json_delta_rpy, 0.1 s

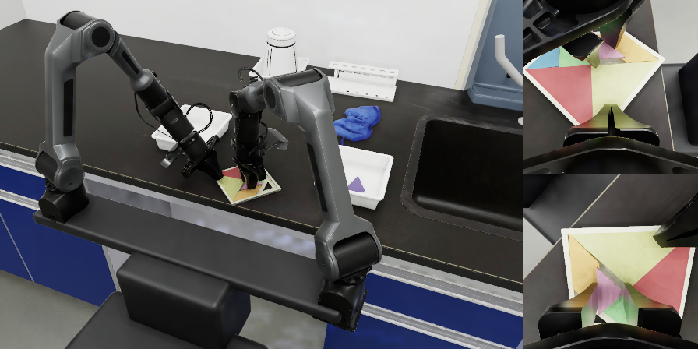R 276 1 21, -1 -1 -100, 67 74 -1, 27. L 263 84 23, 3 -59 -81, -100 0 -4, 0. Camera -515 -365 730, 72 30 -62, 39 -92 0

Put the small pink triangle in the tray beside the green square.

{"right": {"position": {"x": -0.3, "y": -0.4, "z": -0.4}, "grip": 0.28}, "left": {"position": {"x": -0.3, "y": -0.3, "z": 0.0}}}
